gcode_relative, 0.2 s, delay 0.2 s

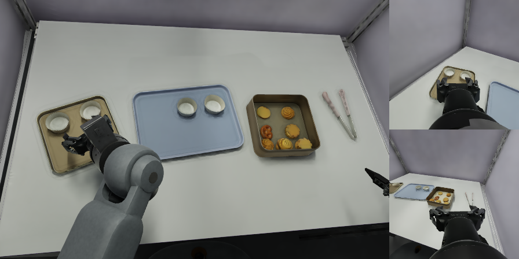R 305 -349 171, 80 19 -58, 25 -97 3, 102. L 462 376 65, 61 48 -63, 62 -79 -1, 74. Camera 151 206 718, 41 -17 -90, -8 -99 15

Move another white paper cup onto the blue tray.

T2 G91 G1 X-1.7 Y8.8 Z-0.4 A-0.4 B0.0 C0.4 S74.0
